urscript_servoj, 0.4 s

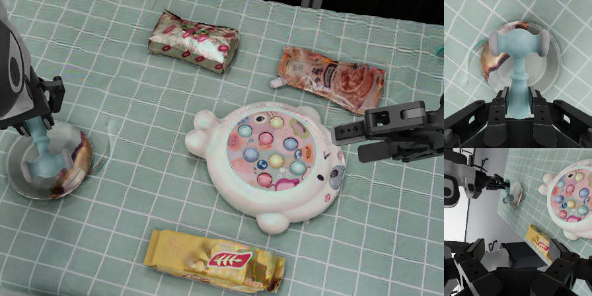R joints 5 -2 -9 -140 57 103 -103, 410 -92 253, -17 83 -52, 28 -47 -84, 85. L joints -19 9 32 -150 -14 156 125, 414 368 75, -1 -1 -100, -59 81 -1, 26. Camera 95 -20 842, 42 11 -90, 26 -97 0
servoj([0.0903, -0.0411, -0.1650, -2.4415, 0.9916, 1.8054, -1.8046]) # right
rq_move(0) # right
servoj([-0.3261, 0.1611, 0.5670, -2.6126, -0.2402, 2.7293, 2.1836]) # left
rq_move(176) # left

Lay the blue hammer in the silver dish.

servoj([-0.2743, 0.2647, 0.4774, -2.5997, -0.3844, 2.7893, 2.2819]) # left
rq_move(255) # left
